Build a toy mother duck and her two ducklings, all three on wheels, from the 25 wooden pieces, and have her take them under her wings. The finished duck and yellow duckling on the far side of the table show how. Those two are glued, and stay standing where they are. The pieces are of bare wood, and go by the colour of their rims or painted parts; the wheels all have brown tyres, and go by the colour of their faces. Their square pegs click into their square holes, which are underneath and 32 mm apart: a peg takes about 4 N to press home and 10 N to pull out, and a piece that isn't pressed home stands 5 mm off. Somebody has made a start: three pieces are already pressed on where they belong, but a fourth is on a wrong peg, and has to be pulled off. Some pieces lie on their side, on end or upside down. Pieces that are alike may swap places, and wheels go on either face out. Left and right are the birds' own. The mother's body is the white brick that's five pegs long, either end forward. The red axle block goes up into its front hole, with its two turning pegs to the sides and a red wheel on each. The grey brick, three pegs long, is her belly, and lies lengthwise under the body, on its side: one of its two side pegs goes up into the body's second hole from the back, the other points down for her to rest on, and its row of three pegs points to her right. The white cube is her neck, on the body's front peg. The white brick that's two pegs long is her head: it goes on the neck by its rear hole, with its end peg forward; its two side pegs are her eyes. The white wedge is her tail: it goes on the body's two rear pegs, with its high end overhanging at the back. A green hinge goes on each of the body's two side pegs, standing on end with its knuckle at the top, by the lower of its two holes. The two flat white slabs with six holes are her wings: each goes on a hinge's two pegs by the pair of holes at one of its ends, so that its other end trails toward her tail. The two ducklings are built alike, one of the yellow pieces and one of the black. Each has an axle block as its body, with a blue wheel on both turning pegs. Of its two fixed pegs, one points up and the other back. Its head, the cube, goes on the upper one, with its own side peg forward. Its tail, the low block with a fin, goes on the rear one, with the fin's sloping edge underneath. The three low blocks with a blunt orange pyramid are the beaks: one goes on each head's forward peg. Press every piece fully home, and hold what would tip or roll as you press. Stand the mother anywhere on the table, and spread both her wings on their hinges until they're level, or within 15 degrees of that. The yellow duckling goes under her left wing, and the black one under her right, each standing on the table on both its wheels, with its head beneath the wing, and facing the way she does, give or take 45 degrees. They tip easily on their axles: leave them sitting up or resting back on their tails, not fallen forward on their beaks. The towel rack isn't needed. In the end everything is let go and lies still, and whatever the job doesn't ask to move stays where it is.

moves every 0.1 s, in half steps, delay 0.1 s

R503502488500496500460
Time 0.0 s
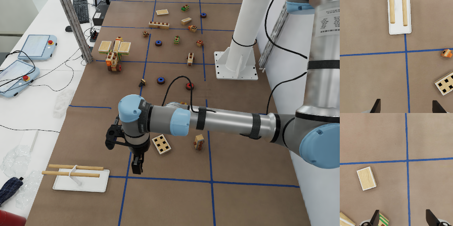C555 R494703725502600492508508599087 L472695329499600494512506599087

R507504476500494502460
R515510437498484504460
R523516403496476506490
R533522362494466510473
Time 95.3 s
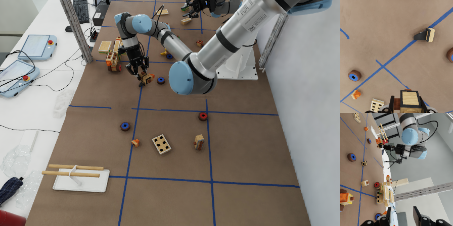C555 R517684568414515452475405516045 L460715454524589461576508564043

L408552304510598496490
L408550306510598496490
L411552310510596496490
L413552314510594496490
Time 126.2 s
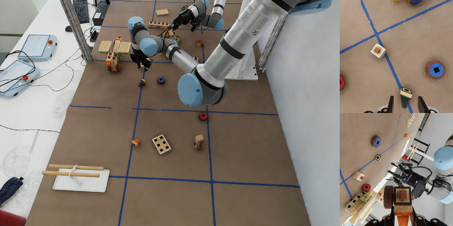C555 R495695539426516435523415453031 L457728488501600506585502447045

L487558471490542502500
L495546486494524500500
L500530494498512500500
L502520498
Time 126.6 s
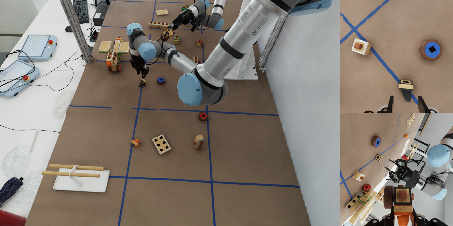C555 R495695539426516435523415453031 L455735483500600500571500429045

L502512500
L502508500
L502506500
L502504500
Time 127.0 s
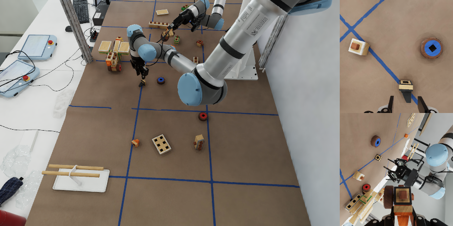C555 R495695539426516435523415453031 L454736483500600500570500428045

L502504500
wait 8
L502508500
L504518498498502500500
L504536498
L504552498
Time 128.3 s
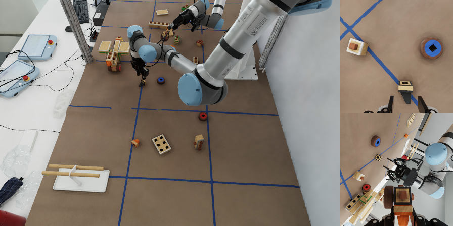C555 R495695539426516435523415453031 L455738482500600500569500428045

L504562500
L502568502
L500562504
L500556504
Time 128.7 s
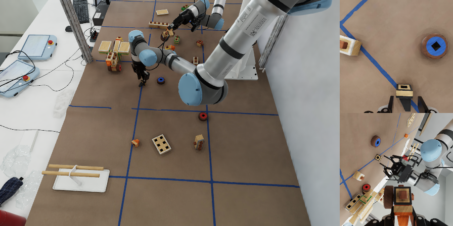C555 R495695539426516435523415453031 L455745482500600499569499428045

L500544504
L500534504
L500522504
L500516506
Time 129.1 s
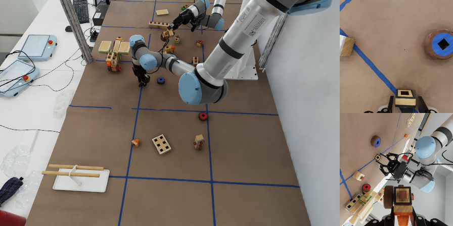C555 R495695539426516435523415453031 L455751481500600499569499428045

L500508506
L500504506
L500500506502502502460
L498498506502502502460
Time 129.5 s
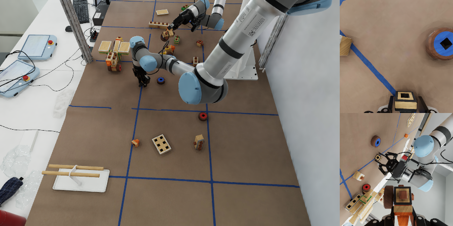C555 R495695539426516435523415453031 L455752482500600499569499428045

L498498504502502502460
hold
L500498500500500500468
L500500500500500500468
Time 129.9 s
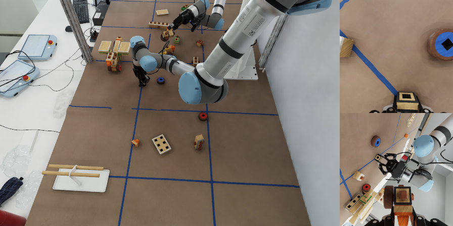C555 R495695539426516435523415453031 L455752482500600500568500427031

L502500498500500500468
hold
L502496498
L500490498
L500472500
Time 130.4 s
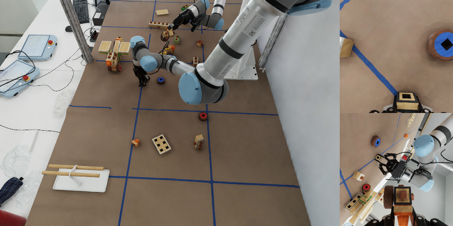C555 R495695539426516435523415453031 L455752482500600500568501427031

L500454500
L513426511506486498490
L525404523510476498490
L554392545522452497490
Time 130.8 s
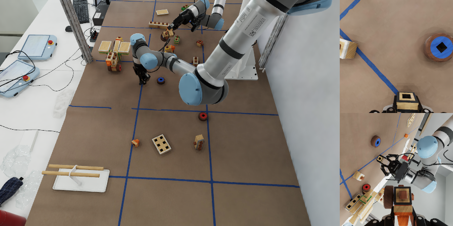C555 R495695539426516435523415453031 L456747483500600501569501428031

L579384566532434496490
L604384585542416494490
L621388600548402494490
L636394612554394491490
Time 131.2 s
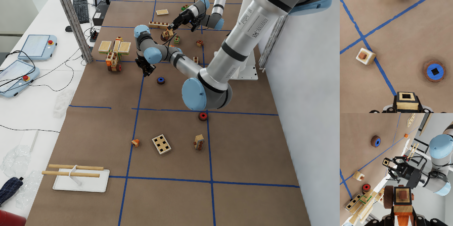C555 R495695539426516435523415453031 L464734490499599512585507448031

L640398615556390491490
L634402614554392491490
L628406612552398491490
L609414603546410494490
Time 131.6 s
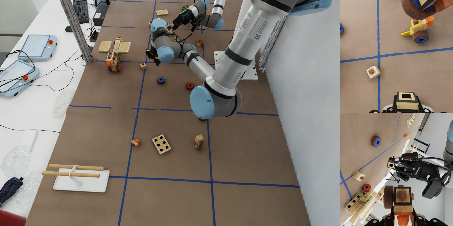C555 R495695539426516435523415453031 L481722503492594532599512492031

L593420596540422494490
L568430585532438496490
L548438576526452497490
L527452563518468497490
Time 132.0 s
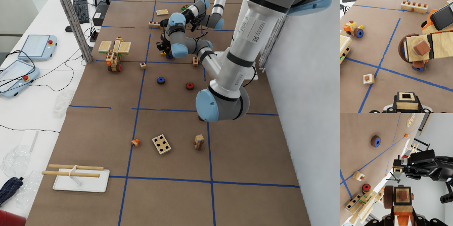C555 R495695539426516435523415453031 L492712515481588543596508527031

L513462551512480497490
L504472538506490500490
L499480528502494500490
L497488518
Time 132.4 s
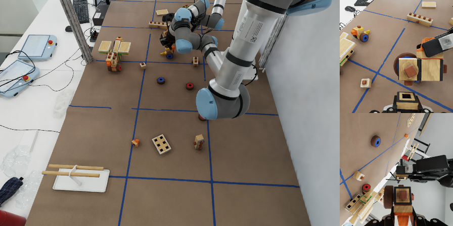C555 R495695539426516435523415453031 L495708521477586546593505537031

L497492512
L498496506
L498498504
hold
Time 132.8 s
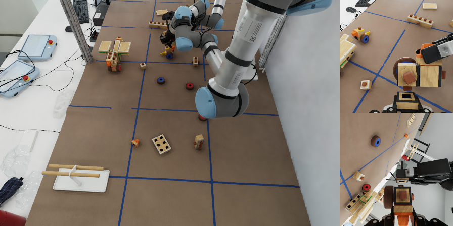C555 R495695539426516435523415453031 L495707523476586545592505538031

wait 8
L500500502
L500500504
L498500506
L498498508
L498498508
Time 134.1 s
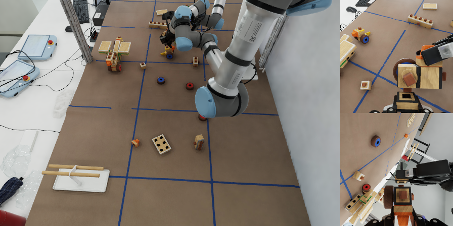C555 R495695539426516435523415453031 L494707523476586545592505538031

L498500508
L498498506
L498498506
L500498506
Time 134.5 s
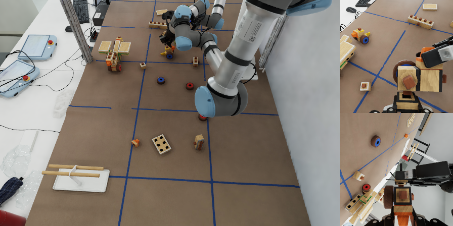C555 R495695539426516435523415453031 L494706524476586545592505538031

L498496506
L498496506
L498496506
L498496506
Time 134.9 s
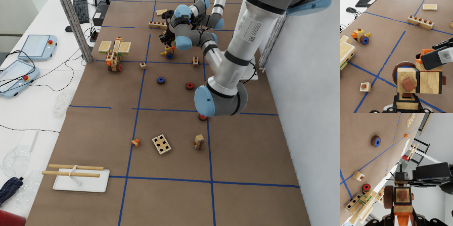C555 R495695539426516435523415453031 L494706525476586545592505538031

L498496506
L498496506
L496496506
L496494508
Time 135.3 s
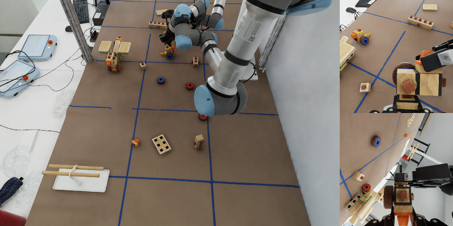C555 R495695539426516435523415453031 L494706526476586545592505538031

L496494506
L496494506
L496494506
L496494506
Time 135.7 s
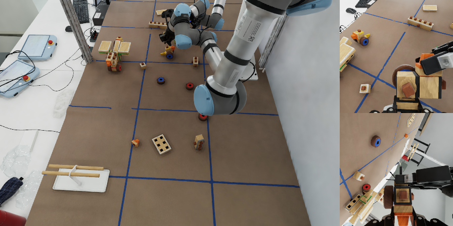C555 R495695539426516435523415453031 L494705526476586545592505538031

L496494506
L496492508
L496492508
L500500500
